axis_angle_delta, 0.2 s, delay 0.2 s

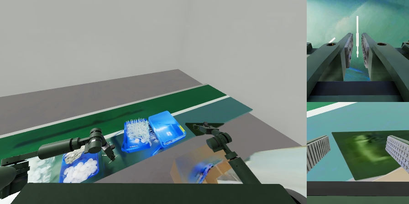R 675 -410 99, 76 1 -66, -2 -100 -4, 85. L 422 318 21, 0 0 -100, -64 -77 0, 15. Base. Camera 108 0 835, 78 0 -63, 0 -100 0

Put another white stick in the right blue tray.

right position: 0.0 0.0 0.0
left position: 0.0 0.0 -0.5; gripper: 1.1
base: 0.0 0.0 0.0
